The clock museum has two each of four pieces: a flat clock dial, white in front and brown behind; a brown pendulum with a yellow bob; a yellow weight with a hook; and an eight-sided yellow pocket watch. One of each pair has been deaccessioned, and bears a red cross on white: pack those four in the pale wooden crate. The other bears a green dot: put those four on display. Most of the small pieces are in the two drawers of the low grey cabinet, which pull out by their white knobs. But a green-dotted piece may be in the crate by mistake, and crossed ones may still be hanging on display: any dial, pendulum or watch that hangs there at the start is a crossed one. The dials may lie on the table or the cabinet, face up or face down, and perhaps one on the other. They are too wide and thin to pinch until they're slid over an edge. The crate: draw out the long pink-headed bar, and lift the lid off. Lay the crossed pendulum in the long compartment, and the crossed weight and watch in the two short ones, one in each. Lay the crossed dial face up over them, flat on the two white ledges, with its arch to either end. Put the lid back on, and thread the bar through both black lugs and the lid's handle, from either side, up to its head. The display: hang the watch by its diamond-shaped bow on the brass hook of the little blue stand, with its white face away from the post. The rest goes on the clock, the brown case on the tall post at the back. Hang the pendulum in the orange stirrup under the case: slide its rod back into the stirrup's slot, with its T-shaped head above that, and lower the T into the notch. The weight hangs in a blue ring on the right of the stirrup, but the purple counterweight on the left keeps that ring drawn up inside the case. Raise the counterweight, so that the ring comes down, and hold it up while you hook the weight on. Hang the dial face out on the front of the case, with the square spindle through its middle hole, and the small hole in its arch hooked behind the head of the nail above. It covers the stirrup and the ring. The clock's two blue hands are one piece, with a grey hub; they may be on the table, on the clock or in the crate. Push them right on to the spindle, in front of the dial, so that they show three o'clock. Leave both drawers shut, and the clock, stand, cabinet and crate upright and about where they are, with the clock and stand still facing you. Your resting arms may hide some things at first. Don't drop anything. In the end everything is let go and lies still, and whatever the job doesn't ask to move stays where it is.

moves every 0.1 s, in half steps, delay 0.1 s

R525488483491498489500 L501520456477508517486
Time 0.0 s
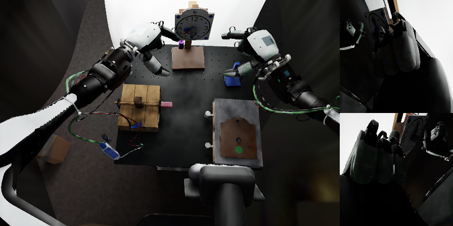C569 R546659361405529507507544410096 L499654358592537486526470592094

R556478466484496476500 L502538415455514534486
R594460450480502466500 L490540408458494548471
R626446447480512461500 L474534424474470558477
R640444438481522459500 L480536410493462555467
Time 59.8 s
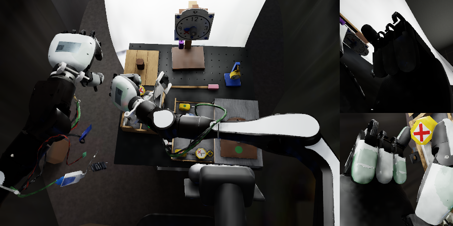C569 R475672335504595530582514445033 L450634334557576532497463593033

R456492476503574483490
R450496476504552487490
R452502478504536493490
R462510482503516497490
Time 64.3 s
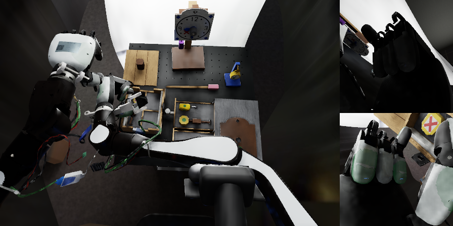C569 R469675330531592523544507411039 L450634334557576532497463593033

R546470445490514530500
R563480430488516535500
R574486427486518537500
R586490424485520541500
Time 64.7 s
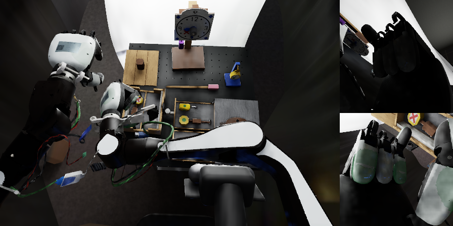C569 R474670316510599513535509407039 L450634334557576532497463593033

R591494424483522545500
R603508424481524551496
R613522429479526555500
R627544437476528558500
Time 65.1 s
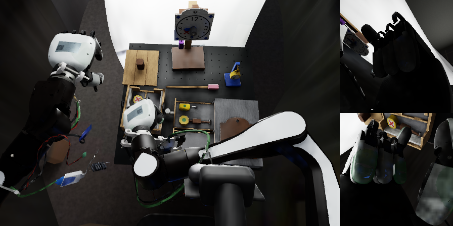C569 R485670298472596501519506402039 L450634334557576532497463593033

R638562443474532558500
R623562461478528545500
R609556475483522531500
R578536492492512511500
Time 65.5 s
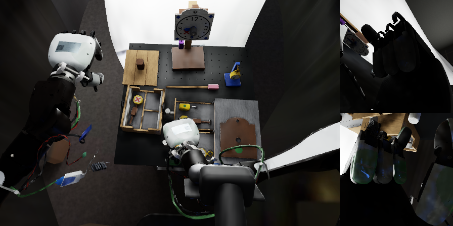C569 R501679287437577494503494400039 L450634334557576532497463593033

R548518503497506497500
R518502507
R504498501
hold
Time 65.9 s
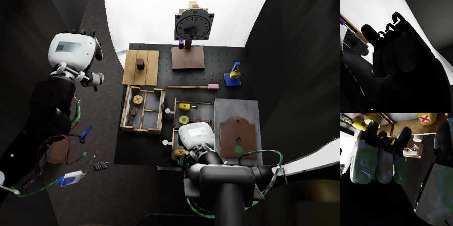C569 R509683286435576494499492400039 L450634334557576532497463593033

hold
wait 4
R499510501
R496520501500500497500
R497518500
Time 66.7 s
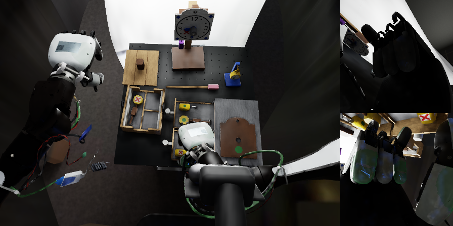C569 R509683287435576495499492400039 L450634334557576532497463593033

R496518496499498496500
R496518496
R494520497
R494520497500498497500
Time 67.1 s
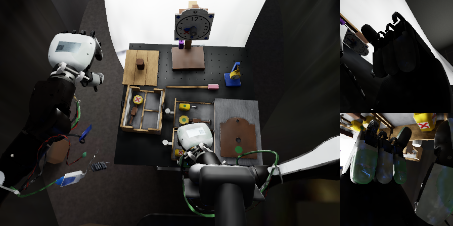C569 R508686287437577494500492400039 L450634334557576532497463593033

R496514496
R496514496
R496516499497498497500
R499512499497500497462
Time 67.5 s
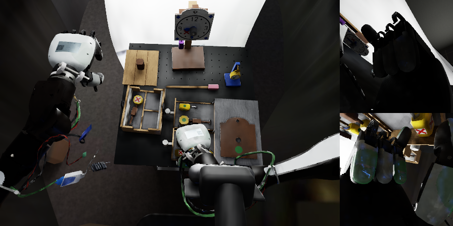C569 R508688287438578494500492400039 L450634334557576532497463593033

R499506499499500499462
R497502497500500500478
R499502499500500500483
R499502499500500500483
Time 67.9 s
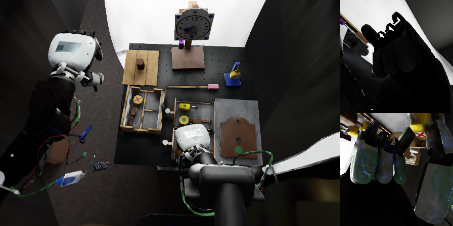C569 R507689287438578494500492400020 L450634334557576532497463593033

R499502499500498500483
hold
hold
hold
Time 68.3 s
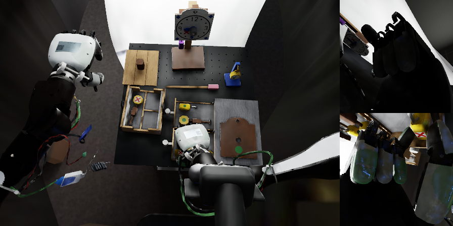C569 R507689287438578494500492400020 L450634334557576532497463593033

hold
R500484500
R500464500
R492436514500492500490
R480414534503484503490
R466396565504472507490
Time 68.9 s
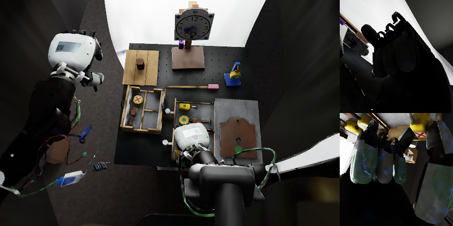C569 R507684286441580488505489401020 L450634334557576532497463593033

R461390582504462507490
R453396602504456510490
R448404612504454510490
R446434609501454510490
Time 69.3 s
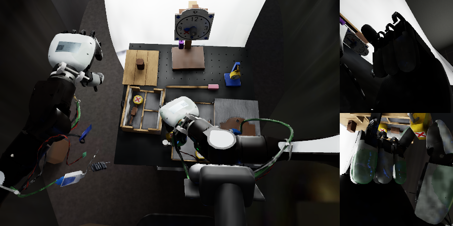C569 R499667299448580470536489407020 L450634334557576532497463593033

R441458605500456511490
R441490585499460510490
R442508570496466510490
R451520553496472507490
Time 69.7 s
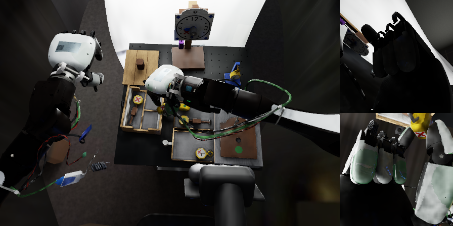C569 R492663317459580456564491424020 L450634334557576532497463593033

R455528543494478506490
R458534537494478506490
R459538536493478504490
R463544526492484503490
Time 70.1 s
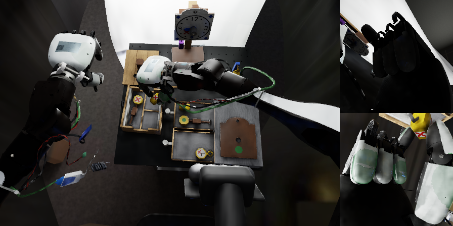C569 R487668327467580450578493437020 L450634334557576532497463593032

R468550516492488503490
R477544503494492500490
R483536492494496500490
R489520492
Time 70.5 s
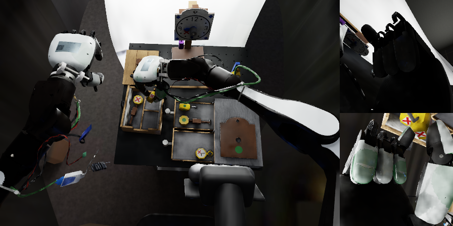C569 R483677332470578445582492443020 L450634334557576532497463593032

R490504493
R496496499
R497494500
R497494500
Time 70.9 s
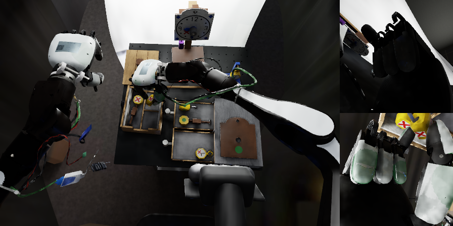C569 R482679330470578444582491444020 L450634334557576532497463593032

R497496500
R499496501
hold
hold
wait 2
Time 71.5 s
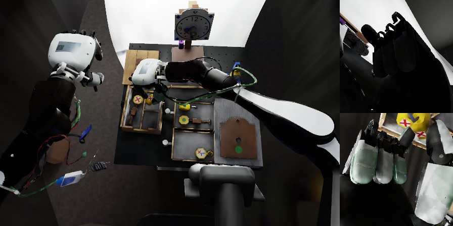C569 R482679331470578444582492444020 L450634334557576532497463593032

hold
R500508500501502501490
R500514500503502503490
R500518500503502503490
R501518496
R503518497
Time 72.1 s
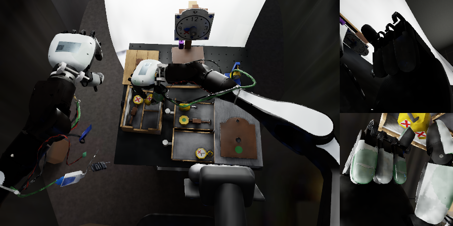C569 R481680331468578446582494444020 L450634334557576532497463593032

R501520499500502500490
R501516499
R503512500
R501506499
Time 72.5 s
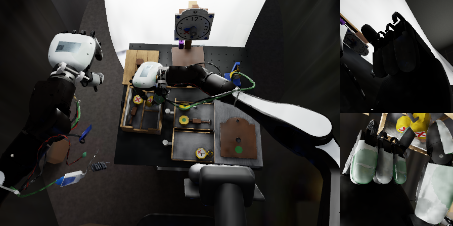C569 R482683331468578447582495443020 L450634334557576532497463593032

hold
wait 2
R501502499500500500519
R501502499500500500519
R500502500500500500515
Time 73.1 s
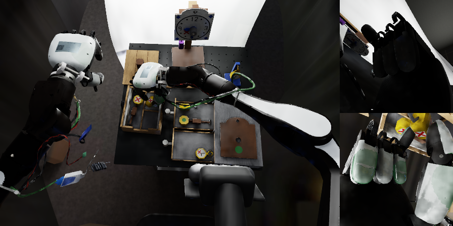C569 R482683331468578447582494443021 L450634334557576532497463593032

R500500500500500500509
R501500501500500500507
R501500499500500500506
R501500499500500500505
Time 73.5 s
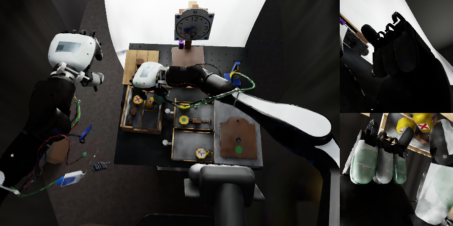C569 R481683331467578447581495442028 L450634334557576532497463593032

R500500500500500500505
R499500499500500500505
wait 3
R500482500
R501462501
R514442503501502501500 L528502491509506511500
R528428511506506503500 L554502483514514523500
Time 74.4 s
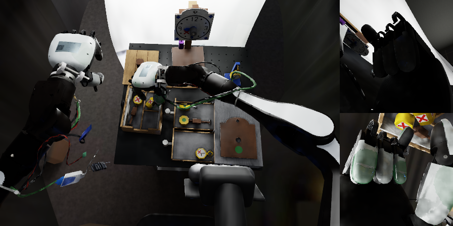C569 R481680329468577445582494443029 L450633335557575534497461592032

R564428515510518501500 L586520464516528532504
R596430516513526501500 L606522458520538531500
R625432519518532501500 L609536450516550530505
R639432519518536501500 L606542447513556524500
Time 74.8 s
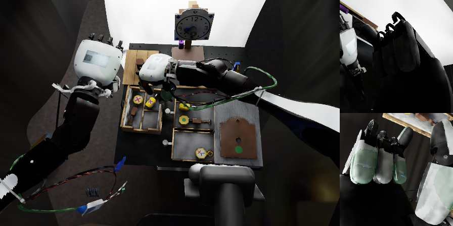C569 R490667328460578451574496433029 L466633330550579536523448582032

R647434519521536501500 L594554447509564520506
R650434516521536501500 L590560446504572513506
R653438513520538500500 L582570446496576510507
R651442512518540498500 L575574453493578507507
